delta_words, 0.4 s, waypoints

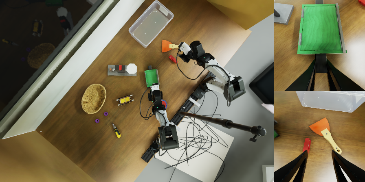R 315 1312 352, -47 80 37, 58 -4 81, 56. L 124 1394 91, -9 77 63, 99 0 15, 22. Camera 1424, 0 100 6, 100 0 0

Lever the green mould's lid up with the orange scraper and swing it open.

R left 3 up 3 away 64 tipaway 4 ccw 26 tipright 2 open 6 L right 1 down 5 near 5 tipnear 1 close 22
